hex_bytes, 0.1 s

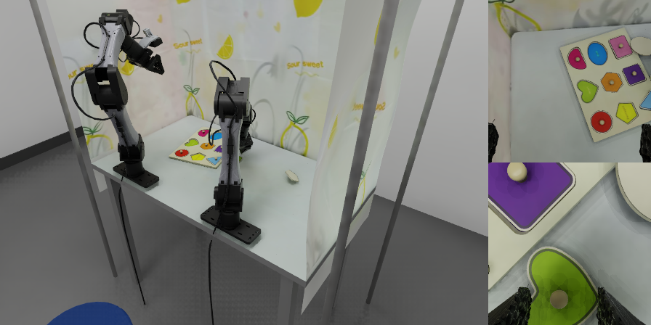R -35 752 1239, -15 90 40, 93 0 36, 44. L -343 430 1323, 45 76 48, 73 0 -68, 93. Camera 787, 0 54 84, 100 0 0

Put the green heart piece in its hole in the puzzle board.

7F5802819800800800893800800800800800800016
